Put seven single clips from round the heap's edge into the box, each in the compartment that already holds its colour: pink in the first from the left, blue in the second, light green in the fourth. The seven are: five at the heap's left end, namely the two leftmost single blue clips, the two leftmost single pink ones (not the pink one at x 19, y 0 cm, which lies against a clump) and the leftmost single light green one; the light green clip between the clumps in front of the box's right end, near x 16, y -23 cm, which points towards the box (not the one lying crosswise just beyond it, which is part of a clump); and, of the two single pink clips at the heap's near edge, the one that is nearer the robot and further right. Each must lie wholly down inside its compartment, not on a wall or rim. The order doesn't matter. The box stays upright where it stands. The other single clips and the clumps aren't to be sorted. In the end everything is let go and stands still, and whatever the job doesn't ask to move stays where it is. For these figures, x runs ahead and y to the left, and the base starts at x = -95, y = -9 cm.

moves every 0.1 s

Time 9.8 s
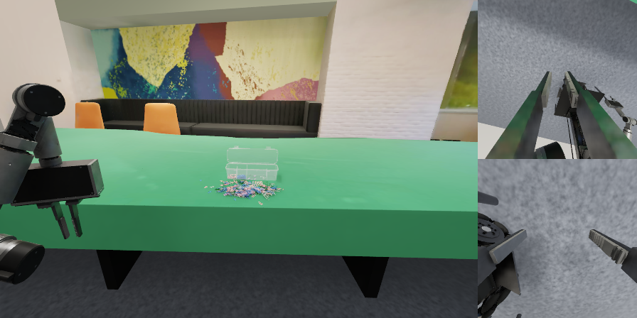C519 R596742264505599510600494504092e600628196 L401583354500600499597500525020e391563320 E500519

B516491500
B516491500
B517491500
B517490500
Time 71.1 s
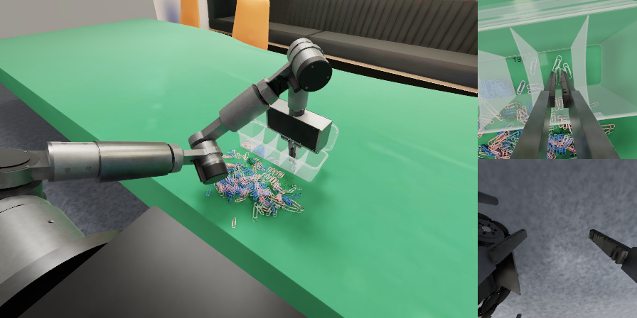C542 R592739203510599505585494447092e557625145 L541607368515598513568500427007e479577347 E535542

L499505500500501500511
L500501500500501500511
L500499500500500500506
hold
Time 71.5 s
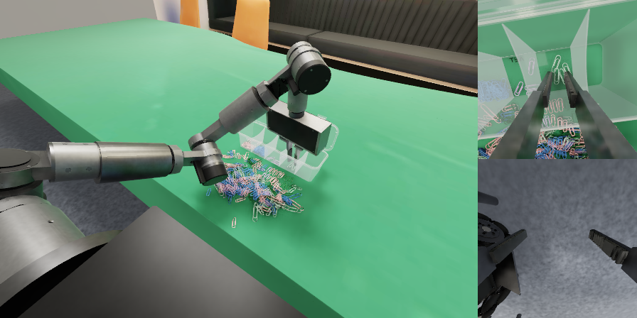C542 R592739203510599505585494447092e557625145 L541608367515598513567500426018e479577347 E535542

hold
hold
L500494500
L500488500
L500485500e507492495
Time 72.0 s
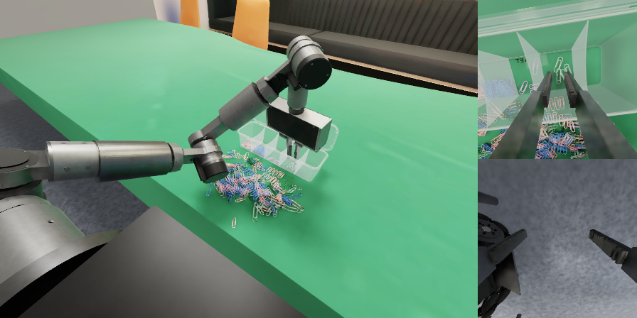C542 R592739203510599505585494447092e557625145 L541605368515598513568500426018e479575347 E535542

L500485501e508492494
L501489500
L500488500
L500486500
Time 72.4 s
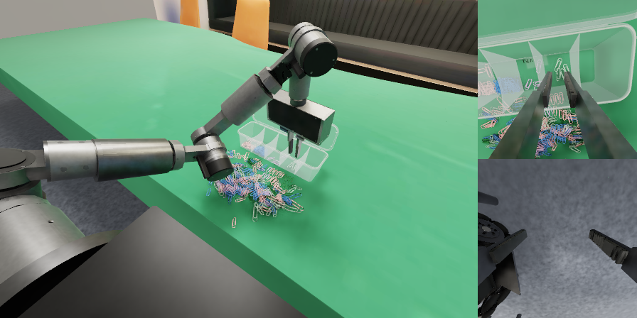C542 R592739203510599505585494447092e557625145 L541600368515598513568500427018e482572346 E535542

L500485500
L500485500
L500489500
L500490500e506495494
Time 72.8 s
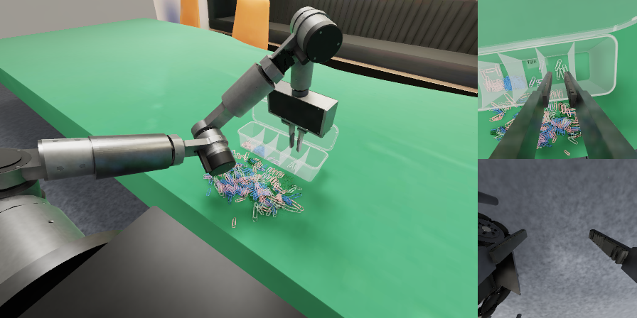C542 R592739203510599505585494447092e557625145 L541595368515598513568500426018e483568346 E535542

L500489500e507494493
L501492499
L500497500
hold
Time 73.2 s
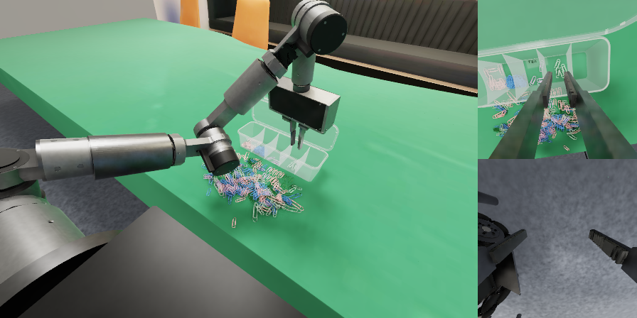C542 R592739203510599505585494447092e557625145 L541593368515598513568500426018e485566344 E535542

hold
L499499489501501503500e502496498
L494498466502502511500e507487495
L487498454504502516500e510480492
L487498465504502514500e508484493
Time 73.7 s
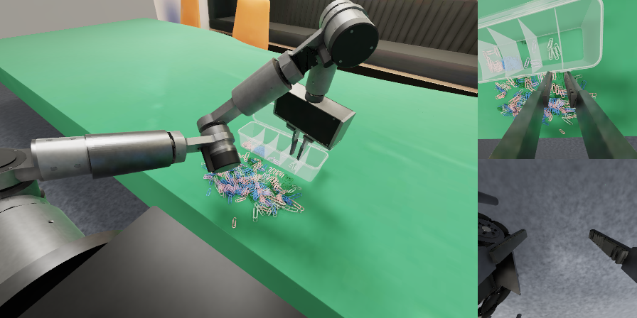C542 R592739203510599505585494447092e557625145 L537592355499599517565513425018e487562343 E535542

L494499487502501506500e503492497
L499499496
hold
hold
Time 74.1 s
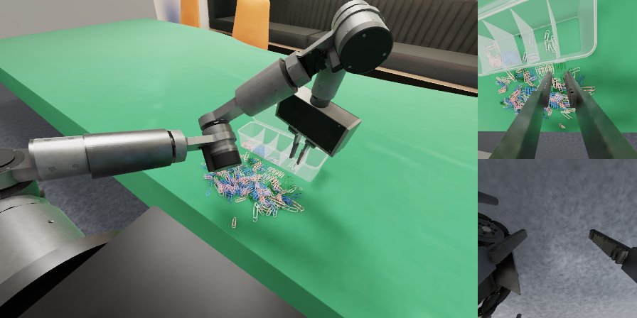C542 R592739203510599505585494447092e557625145 L537592352496598518564516425018e488560342 E535542

hold
L501504498e500500500
L503515491501501503500e500502501
L504527483502501505500e500503500
L502535478502501506500e499505501
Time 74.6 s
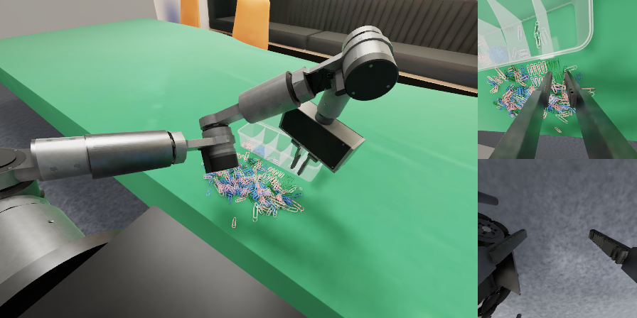C542 R592739203510599505585494447092e557625145 L538600347491598520562521425018e488561342 E535542

L498534480501501506500e499506501
L497524486500500504500e499504501
L498510494e500502501
hold
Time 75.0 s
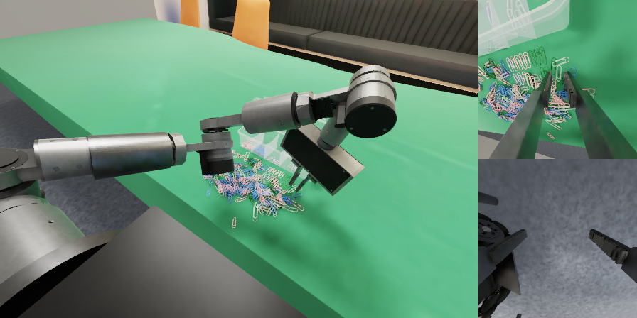C542 R592739203510599505585494447092e557625145 L537608343487597521561524425018e488563342 E535542

hold
hold
hold
L497503504500499500489
L494506508500498500489
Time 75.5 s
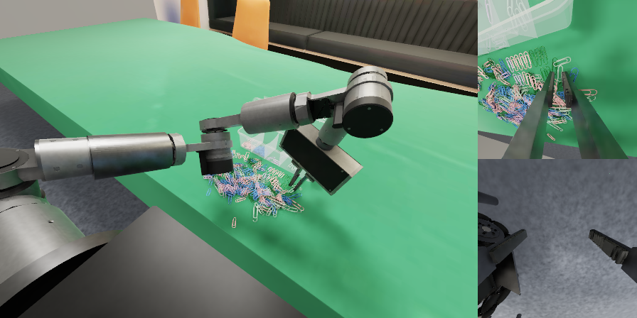C542 R592739203510599505585494447092e557625145 L536609343487597520562524425009e487564342 E535542

L495505506500498500495
L497504503e504518492
L499504501e506522488
L500506498
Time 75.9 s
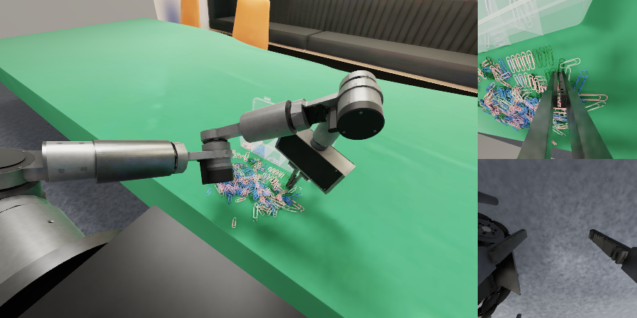C542 R592739203510599505585494447092e557625145 L535611345486597520563524426004e487570341 E535542

L501504499
L502501499500508500500
L504500498500517500500e502511494
L505501498500519500500e502514493
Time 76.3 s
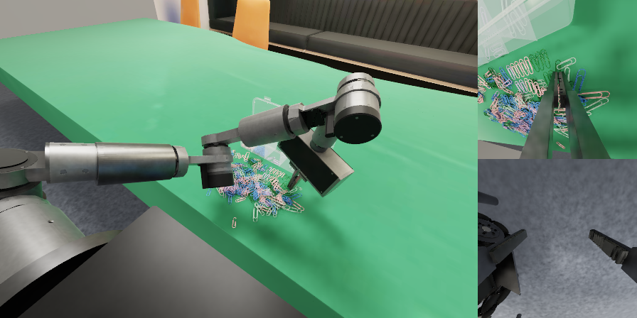C542 R592739203510599505585494447092e557625145 L536611345490597523550525417003e487572340 E535542

L504501498500518500500
L505500498500519500500
L505501498499519500500
L505500498500519500500e499510497
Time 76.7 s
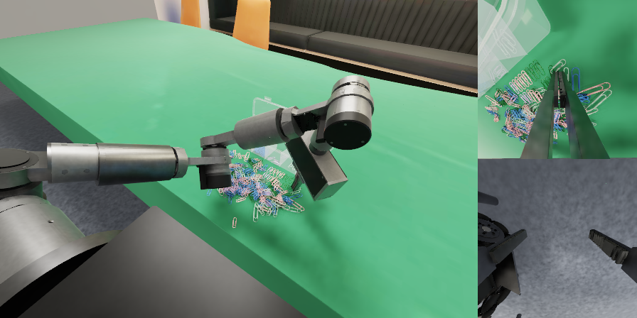C542 R592739203510599505585494447092e557625145 L538611344497597524524524406002e486574341 E535542

L505500498500519500500e500512495
L504501497499519500500
L504500498500519500500
L505501498500519500500
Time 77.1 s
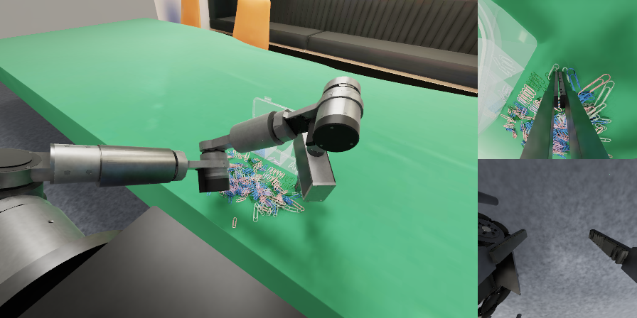C542 R592739203510599505585494447092e557625145 L540611343504597524496524403002e485577341 E535542

L505501498500519500500e498509498
L507500499500518500500e500509496
L509501500500518500500
L511500501500518500500
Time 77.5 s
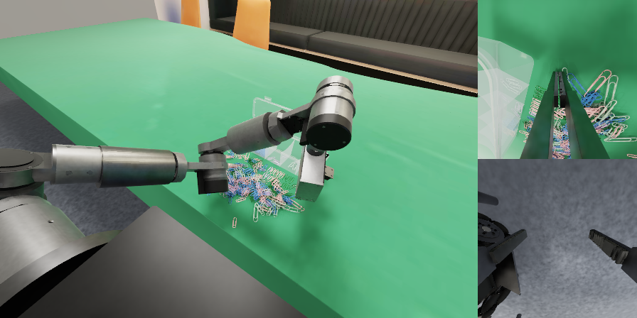C542 R592739203510599505585494447092e557625145 L544611343510597522469524408002e484579341 E535542

L510500501499516500500
L506500501499510500500e501506496
L505500499500503500500e505508490
L506501497
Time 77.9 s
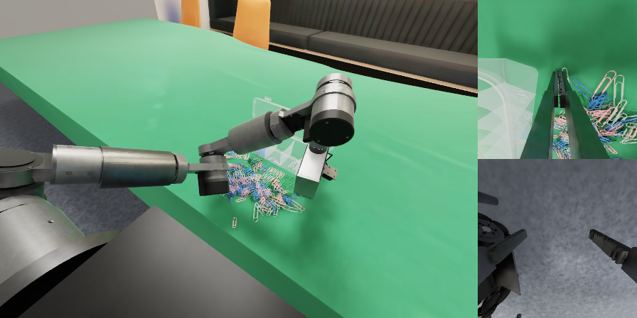C542 R592739203510599505585494447092e557625145 L546611343513597521458524412002e485579341 E535542

L507500497
L506500497
L505500497e505504491
L505500497e505505490
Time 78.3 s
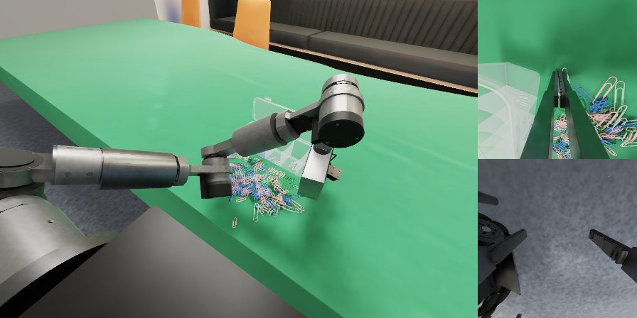C542 R592739203510599505585494447092e557625145 L548611343512597521459524412002e487579338 E535542

L505501497
L505501497
L505500497
L503496498
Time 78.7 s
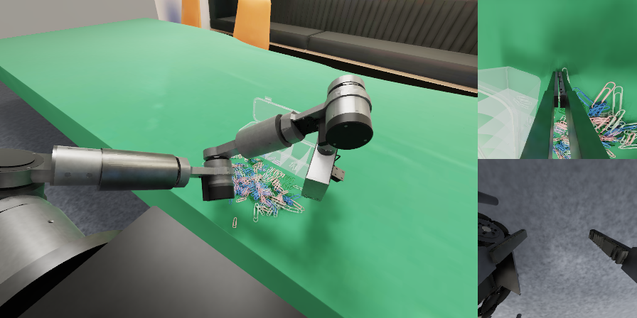C542 R592739203510599505585494447092e557625145 L550611342512597521459524412002e488579337 E535542

L501492498
L500494499496495499516e504501493
L500497499492490498516e504504492
L500500498491488498507
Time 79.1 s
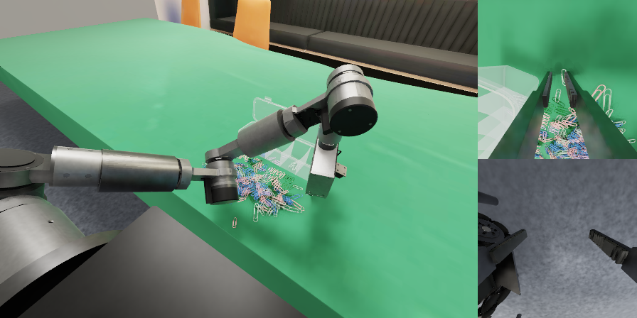C542 R592739203510599505585494447092e557625145 L550609341513598514468517407018e489579335 E535542

L500499499491488498500
L500499498491488498500
L501498498491488498500
L501499499492489498500
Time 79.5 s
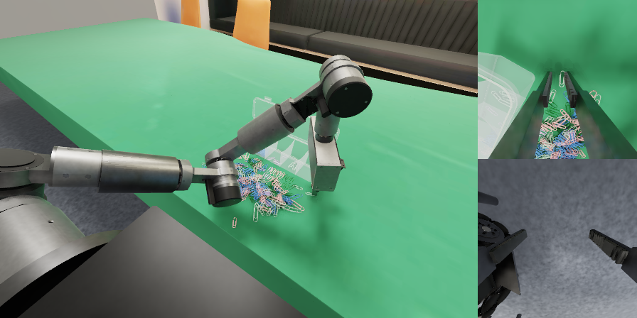C542 R592739203510599505585494447092e557625145 L550609341514599504486506401018e490579334 E535542

L500499499491488498500
L500499499495493499500
hold
hold
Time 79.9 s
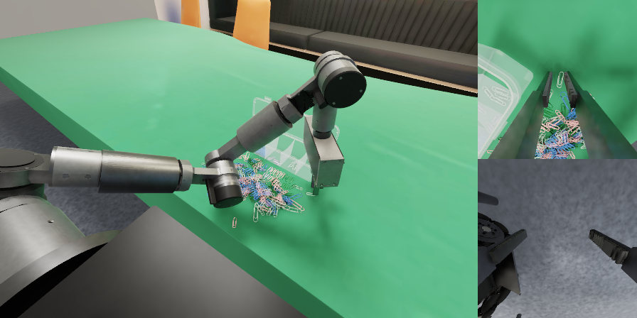C542 R592739203510599505585494447092e557625145 L551609340516599499495500400018e489580334 E535542

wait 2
L499503498500509500500
L499506496500517500500
L500506497500510500500
L500506500
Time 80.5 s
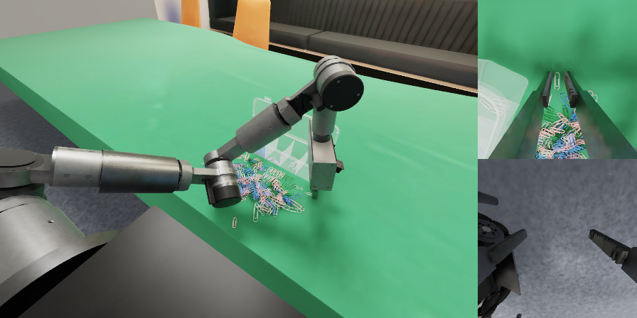C542 R592739203510599505585494447092e557625145 L550611339515599496479499402018e489580334 E535542

L500505500
L500503500
L500502500500500500489
L500501500500500500489
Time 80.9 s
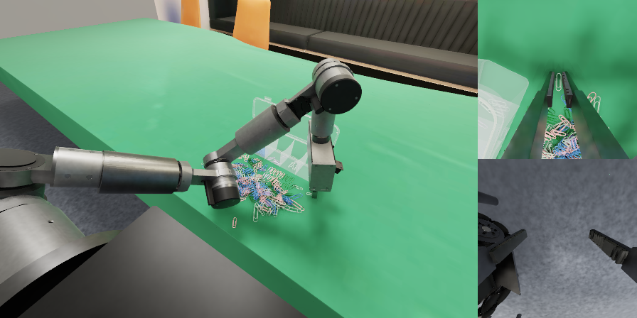C542 R592739203510599505585494447092e557625145 L551612339516599497480500402010e488581334 E535542

L500500500500500500495
hold
hold
hold
L501496500
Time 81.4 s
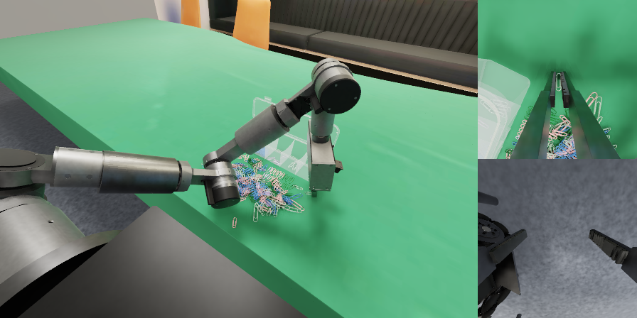C542 R592739203510599505585494447092e557625145 L551612340516599497480500402007e488581335 E535542

L502491502
L501487502500492500500
L500485500500484499500
L500486499500483499500
